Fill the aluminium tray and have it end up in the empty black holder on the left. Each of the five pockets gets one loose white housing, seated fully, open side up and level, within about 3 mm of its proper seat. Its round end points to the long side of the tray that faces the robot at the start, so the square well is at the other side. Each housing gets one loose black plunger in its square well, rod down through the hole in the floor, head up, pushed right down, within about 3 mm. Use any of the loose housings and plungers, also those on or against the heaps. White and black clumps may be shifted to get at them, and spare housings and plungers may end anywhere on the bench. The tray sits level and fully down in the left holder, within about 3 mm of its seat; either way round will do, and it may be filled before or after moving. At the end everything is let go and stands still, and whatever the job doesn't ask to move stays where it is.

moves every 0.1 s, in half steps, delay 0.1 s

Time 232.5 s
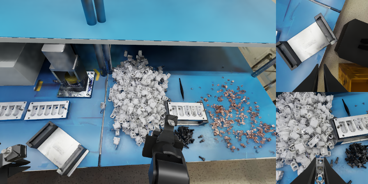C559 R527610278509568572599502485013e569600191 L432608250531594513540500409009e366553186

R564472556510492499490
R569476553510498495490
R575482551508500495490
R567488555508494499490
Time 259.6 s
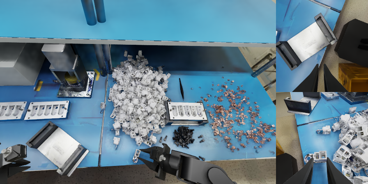C559 R510631259419551528532499595024e597577194 L432608250531594513540500409009e366553186

R498504498
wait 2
R498506498
R500508498
R500514498
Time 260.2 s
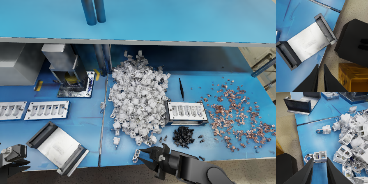C559 R510632259419551528532499595024e596577194 L432608250531594513540500409009e366553186

R500518498
R500518498
R500516498
R500512498
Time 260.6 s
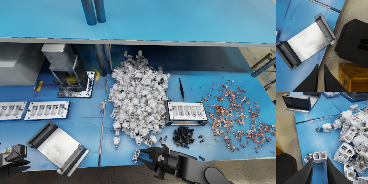C559 R510634259418551528532499595024e596578194 L432608250531594513540500409009e366553186

R500508498
R500504498
R500504498
R498502498500500500516
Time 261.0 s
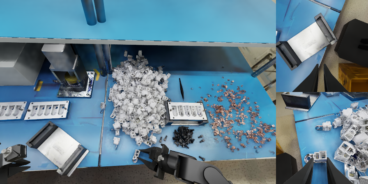C559 R510635259419551528532499595024e595578194 L432608250531594513540500409009e366553186

R498502498498500500516
R498502496498500500512
hold
hold
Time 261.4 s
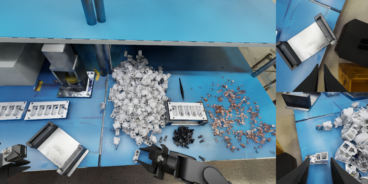C559 R510635259419551527532499595038e595578194 L432608250531594513540500409009e366553186

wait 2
R500494500
R500488500
R500476500
R500464502
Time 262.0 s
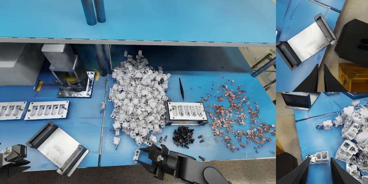C559 R510636258419552527532501595038e595578194 L432608250531594513540500409009e366553186

R496458504498506498493
R504460506495514492493
R506464504493520489500
R506470502489524489500
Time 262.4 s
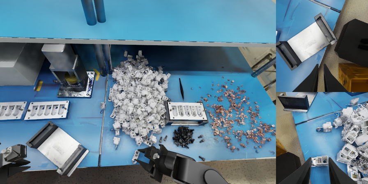C559 R509632259426560530542506591031e596578193 L432608250531594513540500409009e366553186

R502474498489524489500
R502470502491526491500
R498468502492528493500
R494470500492528493500
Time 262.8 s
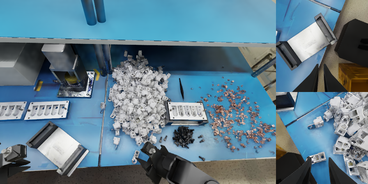C559 R512632259441571538562510578031e596581191 L432608250531594513540500409009e366553186

R488470497492528493500
R478468499496528496500e477532490
R476466498498526498500e471536490
R482470499498530498500
